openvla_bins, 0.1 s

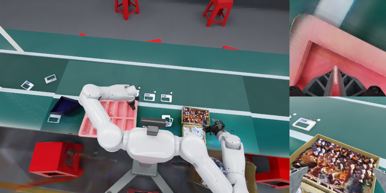R 457 180 1140, -22 -42 88, 96 -23 13, 82. L -119 87 1348, -2 45 89, 39 83 -40, 5. Camera 1266, 2 -46 -89

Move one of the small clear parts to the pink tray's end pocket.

128 128 128 128 128 128 253 128 128 128 127 129 128 56
